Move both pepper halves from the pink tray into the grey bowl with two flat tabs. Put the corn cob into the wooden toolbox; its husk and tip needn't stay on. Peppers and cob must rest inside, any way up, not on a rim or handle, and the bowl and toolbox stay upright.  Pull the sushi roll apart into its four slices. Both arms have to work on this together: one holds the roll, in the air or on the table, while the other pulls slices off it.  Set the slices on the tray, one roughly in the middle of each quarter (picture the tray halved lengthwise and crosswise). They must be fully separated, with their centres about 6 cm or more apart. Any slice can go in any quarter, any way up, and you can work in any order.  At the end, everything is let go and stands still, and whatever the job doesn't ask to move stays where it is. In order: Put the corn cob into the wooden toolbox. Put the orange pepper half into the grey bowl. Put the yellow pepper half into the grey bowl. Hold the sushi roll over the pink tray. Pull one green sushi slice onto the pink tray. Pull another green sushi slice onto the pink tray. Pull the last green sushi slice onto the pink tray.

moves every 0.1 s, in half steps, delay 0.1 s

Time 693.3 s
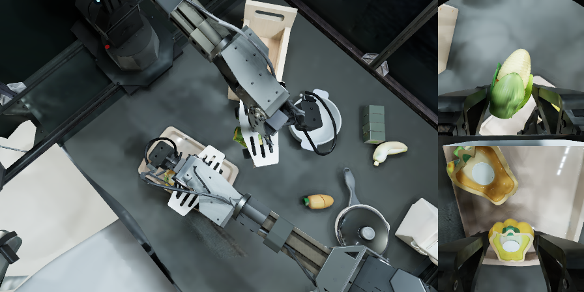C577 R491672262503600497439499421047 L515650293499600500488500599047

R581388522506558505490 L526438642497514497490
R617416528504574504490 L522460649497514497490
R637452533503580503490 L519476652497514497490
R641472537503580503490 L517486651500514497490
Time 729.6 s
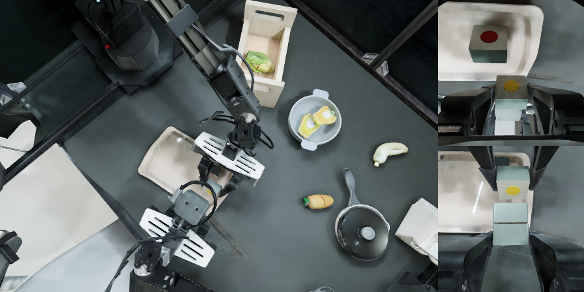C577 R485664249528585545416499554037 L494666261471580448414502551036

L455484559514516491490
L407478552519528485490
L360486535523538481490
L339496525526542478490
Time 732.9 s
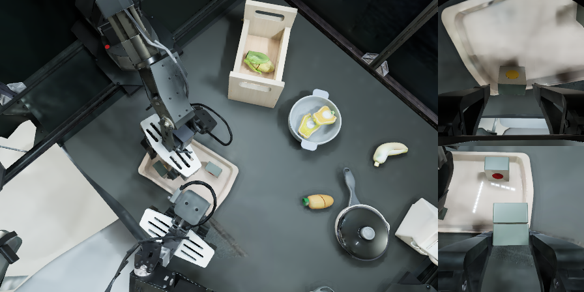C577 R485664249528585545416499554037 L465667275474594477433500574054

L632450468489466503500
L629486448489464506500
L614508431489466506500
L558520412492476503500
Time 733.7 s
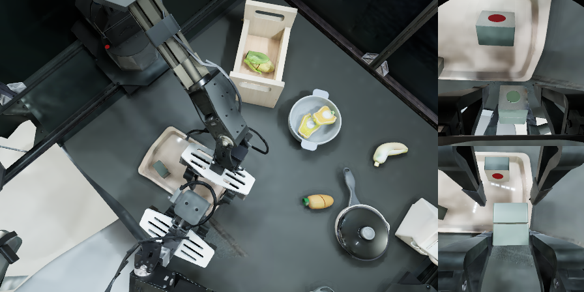C577 R485664249528585545416499554037 L489666256478590463414500551055

L496494477
L502490486
L501488487
L500490489
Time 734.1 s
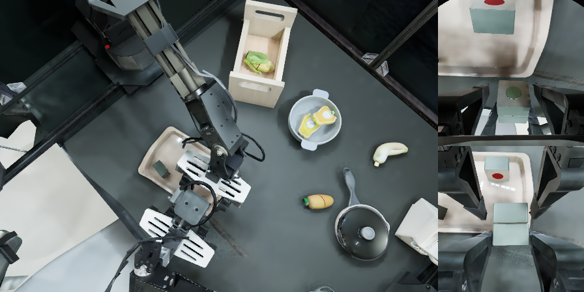C577 R485664249528585545416499554037 L488667254478590463414500552055

L501490490
L500492492
L500492494
L498494496
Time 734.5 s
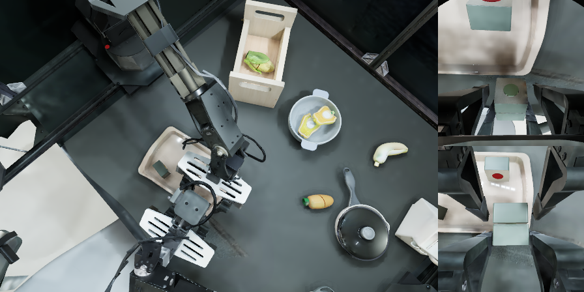C577 R485664249528585545416499554037 L488666253479590462414501551055

L499496499
hold
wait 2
L500498500497500500466
L499498499499500501466
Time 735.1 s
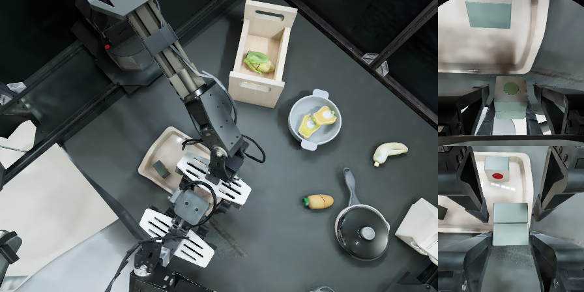C577 R485664249528585545416499554037 L488666253479590462414501551049

L501498501500500500478
L501500501500500500485
L501500501500500500485
L500498500500500500485
L501498501492500503490
L501498501483500509490
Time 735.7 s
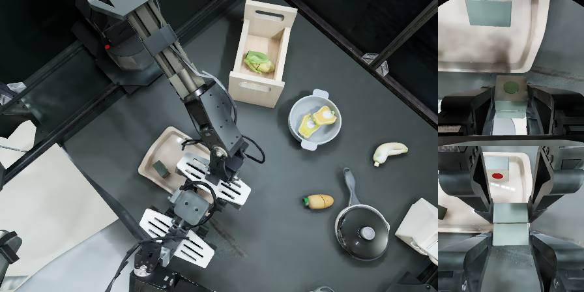C577 R485664249528584545416499554037 L488666252478590461414501551036

L502500504479500513490
L504500504475498515490
L506502505474496516490
L504504504474494519490
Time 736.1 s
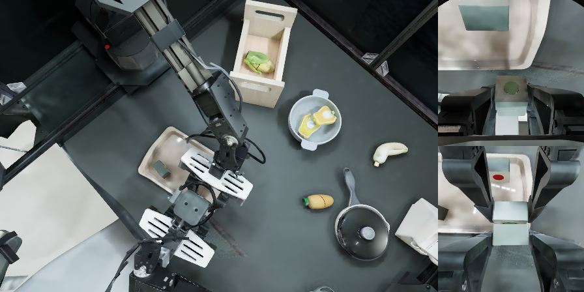C577 R485664249528584546416499554037 L488665253472582451416503553036

L506504508481494518490
L509504511483494515490
L511506524495496509490
L514510538504498504490
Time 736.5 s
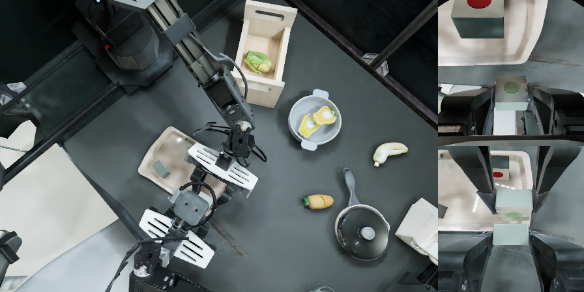C577 R485664249528585545416499554037 L490664253468573440414505551036

R501502528503504500490 L516508556510498501490
R502504554504506498490 L515502572508496500490
R501522569506510500490 L480494600517486494490
R505542573506512500490 L446490619527478489490
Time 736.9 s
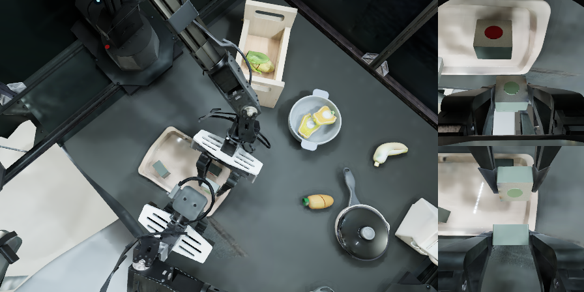C577 R484666253529584545417499555037 L492664263469576442413503550036

R503548547504508501490 L413498622531476488490
R501544523 L395510615534478488490
R497524509 L414546586528484491490
R502512504 L437576561520492494490
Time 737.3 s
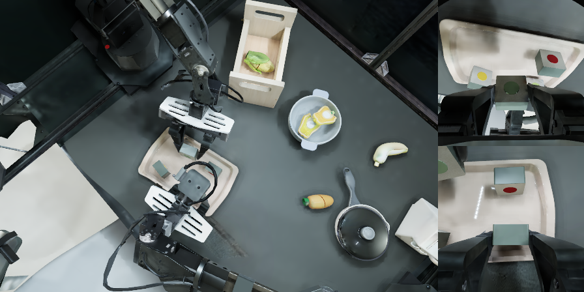C577 R485673260530584546419497559037 L479663282484586452407502536036

R503504503 L466580536513496498490
L484568520507496501490
L489548512507498504490
R503502503 L489532512506498505490
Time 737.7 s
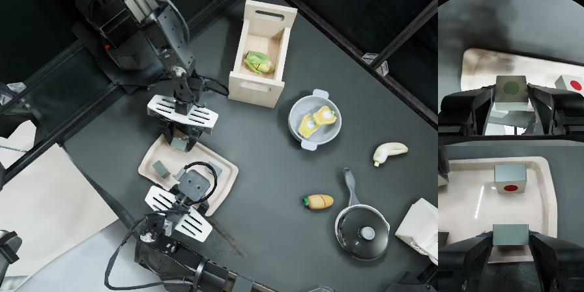C577 R485674260530584546419497558037 L475673287489589456406505532036

L488522510506500505490
L488520510506502505490
L488520510506502505490
L488520510506502505490
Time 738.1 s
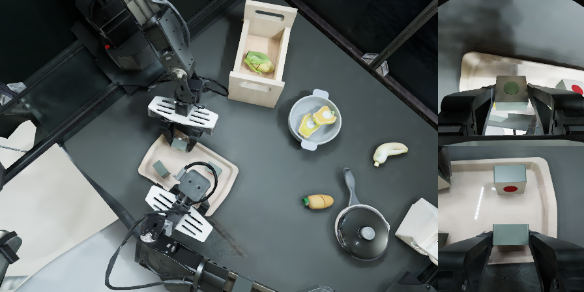C577 R485674260530583546419497559037 L475673287489589456405504532036

L490514507
L495508506
L497504503
hold
